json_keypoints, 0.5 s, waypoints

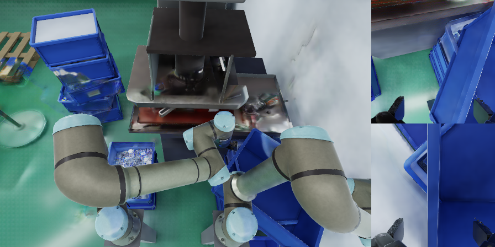R 156 -774 -37, 19 -10 -98, 59 81 3, 88. L 339 -204 52, 12 -15 -98, -25 -96 12, 87. Camera -85 -12 935, 54 -2 -84, 1 -100 3
{"right": {"points": [133.8, -762.5, 80.0, 124.2, -817.2, -39.2, 187.9, -730.6, -35.6]}, "left": {"points": [324.8, -186.1, 169.6, 325.3, -255.7, 58.0, 352.5, -152.4, 45.5]}}

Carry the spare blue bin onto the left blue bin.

{"right": {"points": [133.8, -762.4, 80.0, 124.2, -817.2, -39.2, 187.8, -730.5, -35.5]}, "left": {"points": [291.7, -244.2, 118.0, 266.3, -310.0, 7.0, 329.3, -223.9, -6.3]}}
